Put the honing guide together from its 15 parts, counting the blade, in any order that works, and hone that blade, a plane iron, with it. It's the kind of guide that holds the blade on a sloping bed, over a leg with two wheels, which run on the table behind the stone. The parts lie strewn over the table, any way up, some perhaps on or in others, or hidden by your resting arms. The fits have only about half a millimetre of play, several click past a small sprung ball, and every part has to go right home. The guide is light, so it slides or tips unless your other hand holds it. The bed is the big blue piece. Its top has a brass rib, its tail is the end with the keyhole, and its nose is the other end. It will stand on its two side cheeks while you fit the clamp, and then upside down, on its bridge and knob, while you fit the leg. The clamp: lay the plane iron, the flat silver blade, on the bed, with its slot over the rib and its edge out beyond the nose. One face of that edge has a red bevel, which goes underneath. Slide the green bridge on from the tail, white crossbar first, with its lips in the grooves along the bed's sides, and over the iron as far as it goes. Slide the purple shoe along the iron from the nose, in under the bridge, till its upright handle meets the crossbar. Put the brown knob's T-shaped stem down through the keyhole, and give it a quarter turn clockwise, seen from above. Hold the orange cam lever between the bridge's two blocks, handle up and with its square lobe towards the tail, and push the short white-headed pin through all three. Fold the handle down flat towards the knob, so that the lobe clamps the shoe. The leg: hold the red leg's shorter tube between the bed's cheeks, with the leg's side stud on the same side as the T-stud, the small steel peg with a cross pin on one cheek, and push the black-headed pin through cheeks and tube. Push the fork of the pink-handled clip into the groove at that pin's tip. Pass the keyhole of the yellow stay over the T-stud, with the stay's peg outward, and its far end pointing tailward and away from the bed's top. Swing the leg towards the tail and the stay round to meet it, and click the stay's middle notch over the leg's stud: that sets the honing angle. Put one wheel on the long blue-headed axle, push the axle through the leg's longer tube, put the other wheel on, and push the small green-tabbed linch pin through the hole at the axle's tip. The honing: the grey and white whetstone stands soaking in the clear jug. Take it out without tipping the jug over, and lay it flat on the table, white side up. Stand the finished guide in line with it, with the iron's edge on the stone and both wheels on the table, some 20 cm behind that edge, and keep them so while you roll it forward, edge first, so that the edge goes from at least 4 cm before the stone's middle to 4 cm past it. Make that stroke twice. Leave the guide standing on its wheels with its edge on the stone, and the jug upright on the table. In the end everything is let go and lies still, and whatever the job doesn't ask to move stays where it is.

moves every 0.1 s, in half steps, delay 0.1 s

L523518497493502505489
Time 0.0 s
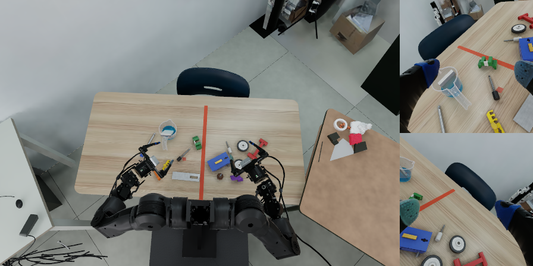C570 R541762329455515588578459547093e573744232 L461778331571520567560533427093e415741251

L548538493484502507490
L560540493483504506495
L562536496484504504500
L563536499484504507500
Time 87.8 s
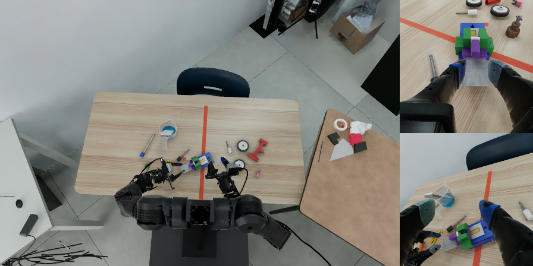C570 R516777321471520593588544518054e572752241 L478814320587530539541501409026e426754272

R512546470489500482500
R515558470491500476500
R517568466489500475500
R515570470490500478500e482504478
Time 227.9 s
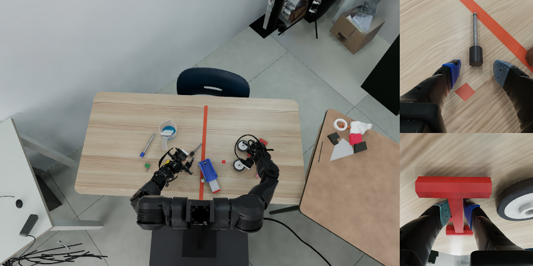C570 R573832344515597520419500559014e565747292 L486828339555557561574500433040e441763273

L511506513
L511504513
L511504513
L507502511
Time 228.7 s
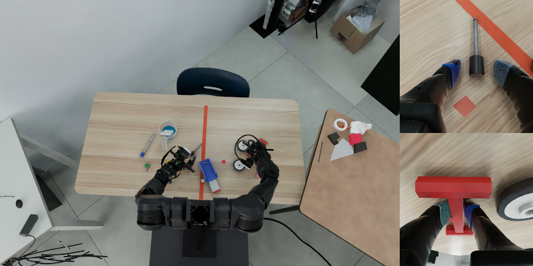C570 R573832344515597520419500559014e565747292 L488830342556557561574500433040e445764276

hold
L499500502502500501461
L499500502502500501460
L499500502500500500476
L500500500500500500483
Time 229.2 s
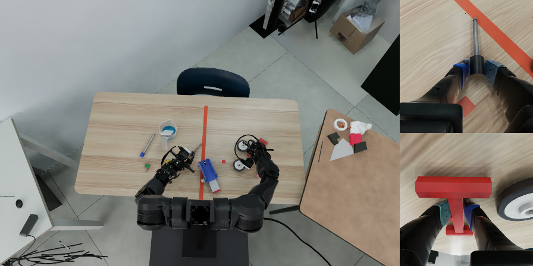C570 R573832344515597520419500559014e566747292 L488830342556556561574500432018e445764276

L499500502500500500483
L500500500500500500483
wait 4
R494470499506498506490 L500488500
R487440499514498512490 L500478500
R497450501511500509490 L497480501
R496468500516498512490 L486484496
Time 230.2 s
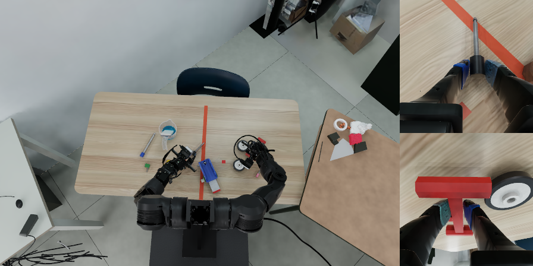C570 R571826343510596525419493558014e572745288 L491827343557555560573500431018e443763275

R479476497524496523490 L485480494501498503490
R469476494527498529490 L480478491505502503490
R481476493526502527490 L472482484504504505490
R476478493526502527490 L468488479506504506490
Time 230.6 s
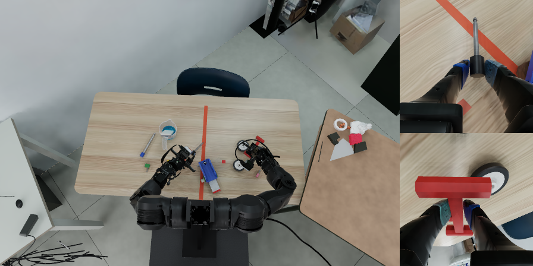C570 R566821343494592540421472554014e579743280 L489822341558555561572502430018e439762273

R475478495526504527490 L468490479508504507490
R474478492525506528490 L472494477506504506490
R473478494525508528490 L474492478506506506490
R473478494523510527490 L476492477508506507490
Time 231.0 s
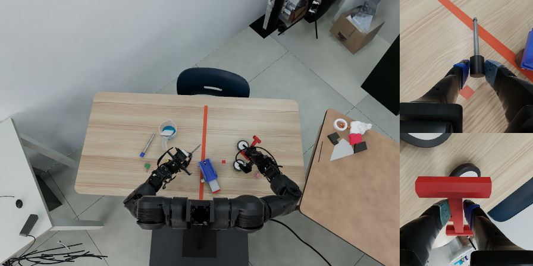C570 R560817342478580557430447548014e582742273 L485820338558554561569507428018e434760269

R472478493522512529490 L475492479508504507490
R472478493522514529490 L479492476506506506490
R472480493520514530490 L479494476506506506490
R469480494517516531490 L479494476508506507490
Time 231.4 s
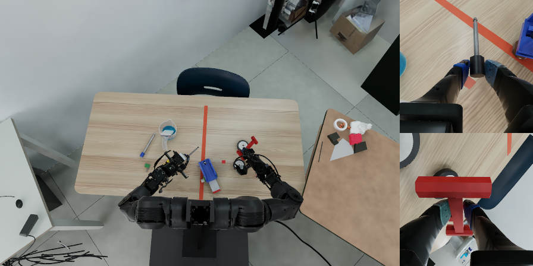C570 R554812341469564571448427543014e583743268 L482818334559552562566513426018e430758266

R470480496517518531490 L480494475508506507490
R464480495515518530490 L483494474507506504490
R465482493513520530490 L484496475507506504490
R465480493512522532490e483526474 L483496477506506506490
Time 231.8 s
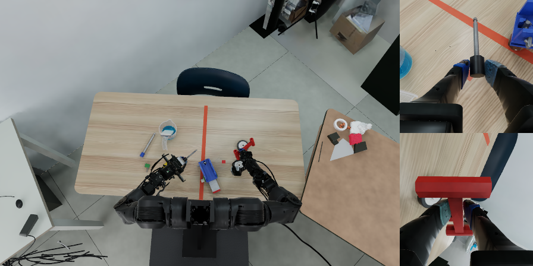C570 R549809340468549581469414540014e582745264 L479816330560550562562519424018e427756264

R465480493511522534490e482526476 L484496475506506506490
R464482495508524535490 L486496476508506507490
R465484493505524531490 L487498474508506507490
R465480496503526532490 L487496474506508506490
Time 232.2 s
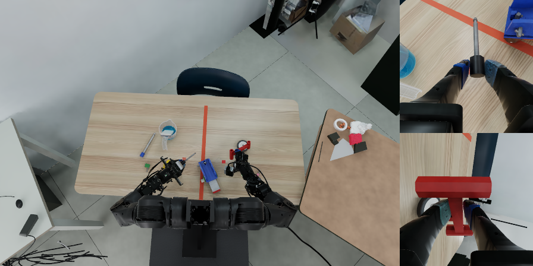C570 R542806339472537589495407537014e578750260 L478815326561549563559526423018e424754262

R464480495500526532490 L487496474506508506490
R464480495498524531490 L488496477509506505490
R464482495498524531490 L491498476507506504490
R465482496494526531490 L492500474506506506490
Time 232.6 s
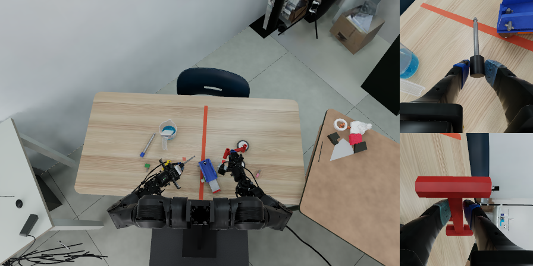C570 R536803338482534592520409537014e574754258 L476814322562547562554532422018e422752260

R465482496491526532490 L491498476506506506490
R463482497490524529490 L493498475506508506490
R464484495487524527490e465524485 L493500475507506504490
R464484495484524528490e464524486 L496500475507506504490
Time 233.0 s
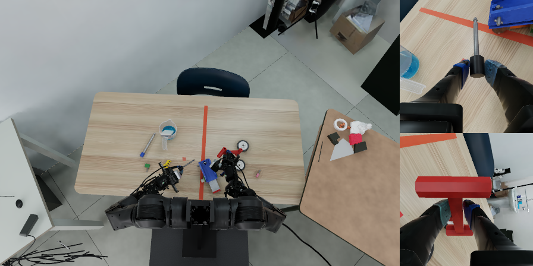C570 R530800336492538592544418538014e569758256 L475813318563546562550537422018e421750258

R465484496483524529490 L497500473506508506490
R465486496480522527490 L496500475506508506490
R465486496479520525490 L495500476507506504490
R464484498479518525490 L498500476507506504490
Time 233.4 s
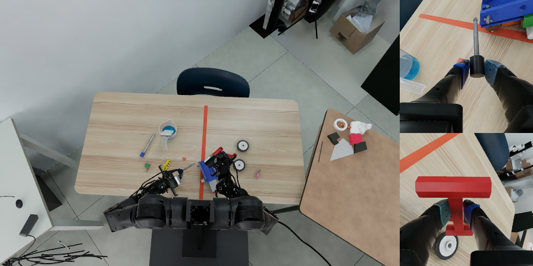C570 R524799334499551586564434540014e563762254 L475813314565545562545543422018e420749257

R465482501477518524490 L499502474506506506490
R467480502476518521490 L499502474506506506490
R464480502476516521490 L501502475507508504490
R464482502474514522490 L502502473507508504490
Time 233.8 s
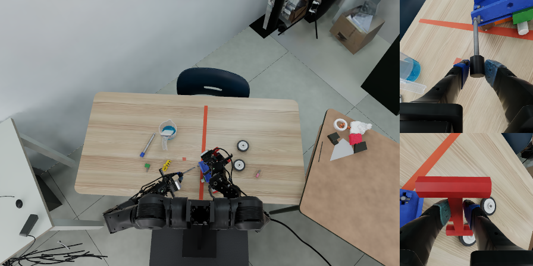C570 R518798332502567574577452542014e555765257 L476813310566544561540548422018e419748255

R467482502472514521490 L501504475507506504490
R468482503473514519490 L502506473506506506490
R467484504472512516490 L503506474506506506490
R468486503470510515490 L507508476506506506490
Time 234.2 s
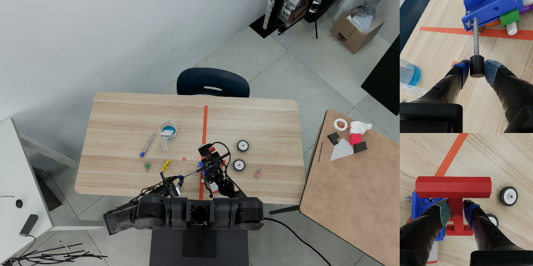C570 R512797330499583556586472542014e547767262 L477813306568542561535554424018e419748254

R468486503469508514490 L509508477507506504490
R468492503470506515490 L514512483505504503490
R480490507483504509490e567460603 L512510491
R483492502478506506490e605432639 L515510497502502501490
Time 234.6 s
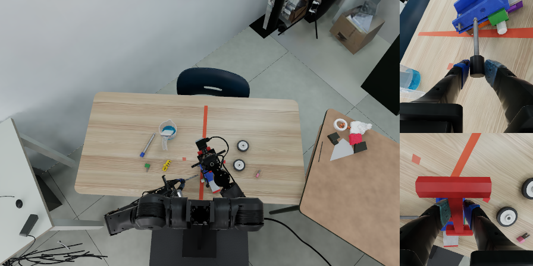C570 R504796328490593536591494542014e542766271 L479815302569541560531558425018e420749253

R519508515487502490490 L512510503
R520514525501502491490 L511508504
R503520506498500499490 L509502508
R497520498495500501490 L506502506
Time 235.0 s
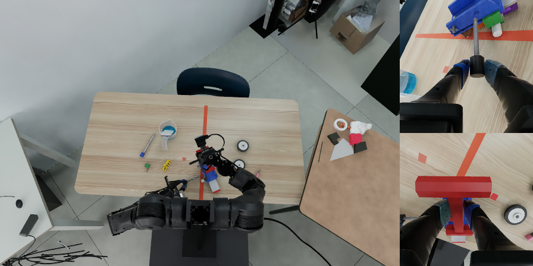C570 R504798329491595529592497540014e552759285 L481816302569541559530558424018e422751253

R496518500 L506504506
R496514500497500501490 L504504505
R494514499495500501490 L504502505
R496514500 L505502503
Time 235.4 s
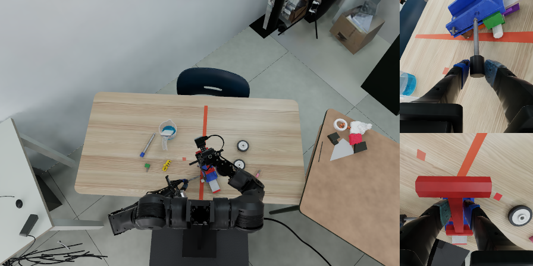C570 R504801329491596526592498540014e552760285 L482817303569541560530558425018e422752254

R497510501 L505502503
R497504501 L502502504
hold
R496498502
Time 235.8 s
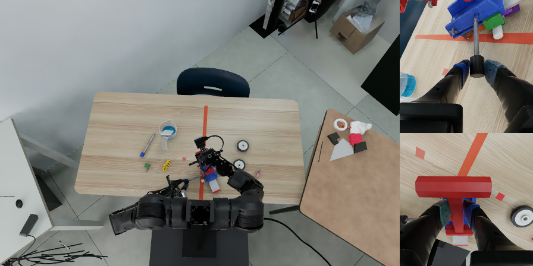C570 R503803329491597525592499540014e551760284 L483817303569541560530559425018e423752254

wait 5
R502502501 L503502499
R501506503499502502490 L508502498
R502508501 L510502499
R501508498 L511500502
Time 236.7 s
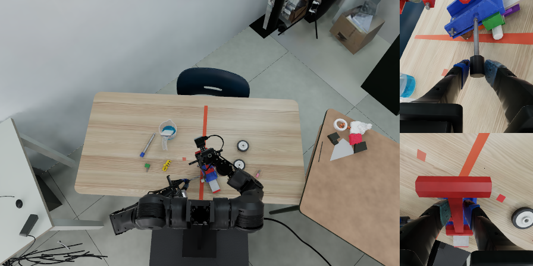C570 R503803329490596525592500539014e551760284 L483818303569541560530559425018e423753254

R499506497 L508498502
L503498502
hold
hold
